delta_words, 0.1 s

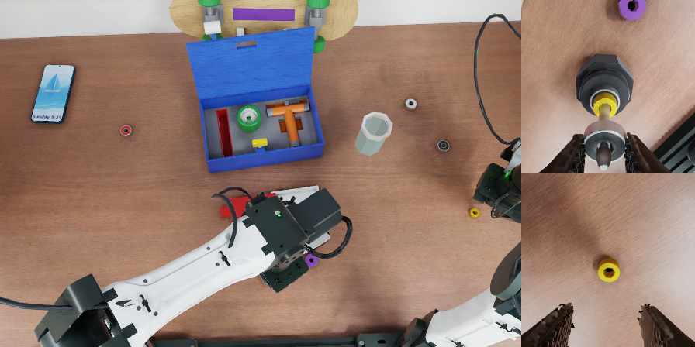R 438 824 256, 0 100 1, 84 1 -54, 41. L 15 773 134, 1 100 0, 57 0 -82, 25. Camera 891, -1 93 37, 100 1 0

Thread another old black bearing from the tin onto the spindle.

R right 0 open 1 L left 1 down 12 tipleft 1 close 25
